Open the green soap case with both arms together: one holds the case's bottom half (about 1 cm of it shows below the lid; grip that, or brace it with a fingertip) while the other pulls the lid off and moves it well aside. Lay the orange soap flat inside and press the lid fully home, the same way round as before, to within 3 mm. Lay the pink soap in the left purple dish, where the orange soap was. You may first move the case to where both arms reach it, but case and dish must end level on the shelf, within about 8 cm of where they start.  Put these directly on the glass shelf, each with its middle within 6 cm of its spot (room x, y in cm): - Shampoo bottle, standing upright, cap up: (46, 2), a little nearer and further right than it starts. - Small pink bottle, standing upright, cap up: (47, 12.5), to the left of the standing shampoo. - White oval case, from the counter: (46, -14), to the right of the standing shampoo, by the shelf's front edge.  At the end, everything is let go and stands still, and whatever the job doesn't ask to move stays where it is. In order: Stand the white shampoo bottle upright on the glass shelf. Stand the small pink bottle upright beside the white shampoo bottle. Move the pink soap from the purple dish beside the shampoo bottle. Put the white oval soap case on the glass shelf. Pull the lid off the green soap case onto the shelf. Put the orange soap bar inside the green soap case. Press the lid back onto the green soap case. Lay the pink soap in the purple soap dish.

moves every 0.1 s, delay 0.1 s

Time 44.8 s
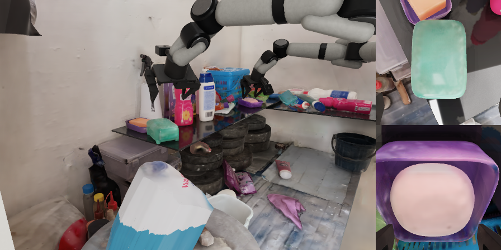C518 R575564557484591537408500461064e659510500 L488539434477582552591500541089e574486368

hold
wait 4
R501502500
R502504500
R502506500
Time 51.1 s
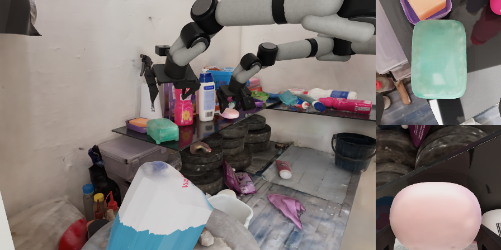C518 R541565492486591538407501464063e637502487 L488539434477582552591500541089e574486368

R498506499
R496502498
R498503499
R499502499
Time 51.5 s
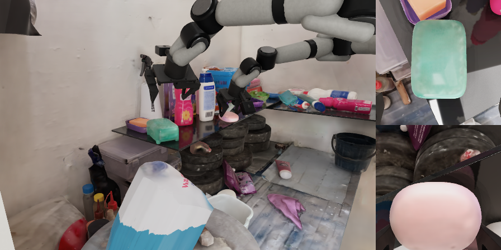C518 R541567492486591538407500464063e637502486 L488539434477582552591500541089e574486368

hold
hold
hold
R499501499500500501518
R500501499500500501518
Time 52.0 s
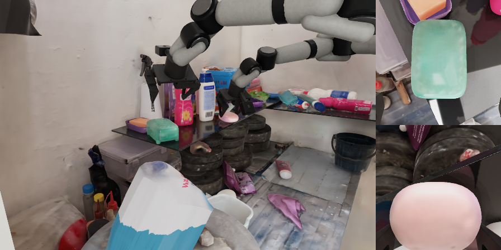C518 R541568492485591538407500464068e637502486 L488539434477582552591500541089e574486368

R500500500500500500512
hold
hold
hold
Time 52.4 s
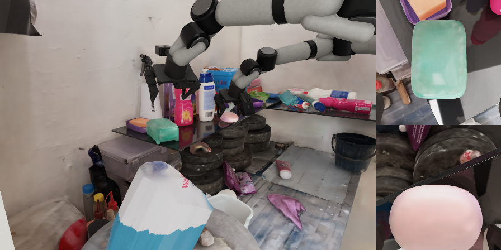C518 R541568492485591538407500464079e638501486 L488539434477582552591500541089e574486368

hold
R505482491499502501500
R510464483498503503500
R515466480495506507500
R518478487492511511500
R522494491490513512500
